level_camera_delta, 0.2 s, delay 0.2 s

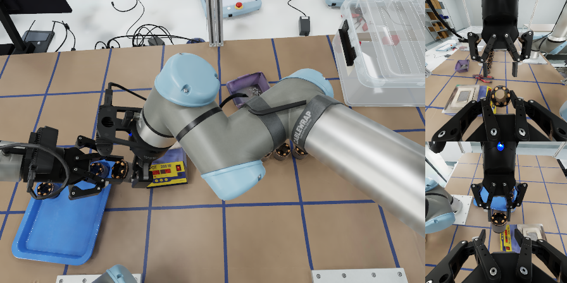R -206 504 178, -53 85 -7, -12 1 99, 72. L -252 528 172, 78 62 9, 12 0 -99, 51. Camera 793, -5 91 41, 100 6 0

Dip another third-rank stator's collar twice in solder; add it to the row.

R488519499500500500501 L500500500500500500460
